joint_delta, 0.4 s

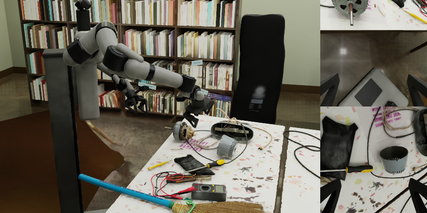R joints -36 75 -42 -95 -17 -32 -46, 499 -304 227, 24 36 -90, 75 52 41, 89. L joints 59 90 32 -150 64 19 -13, 301 111 121, 36 -71 -61, -69 -64 34, 89. Torso joints 689. Base. Camera 34 -1723 826, 19 92 -34, 98 -20 0

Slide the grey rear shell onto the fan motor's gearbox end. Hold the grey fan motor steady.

R500500500500500500500499 B515487513
